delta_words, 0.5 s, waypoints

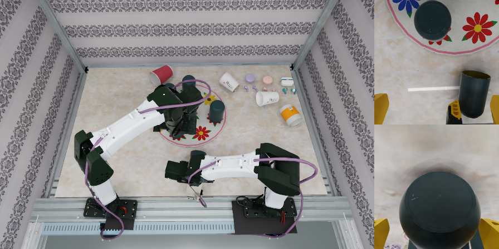R 30 902 304, 7 90 44, -99 1 14, 84. L -52 743 409, -1 97 26, 100 3 -7, 92. Camera 955, -1 87 50, 100 1 0

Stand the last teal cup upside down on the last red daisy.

R left 5 down 30 away 11 ccw 1 tipleft 1 open 1 L right 2 down 2 tipaway 0 open 1
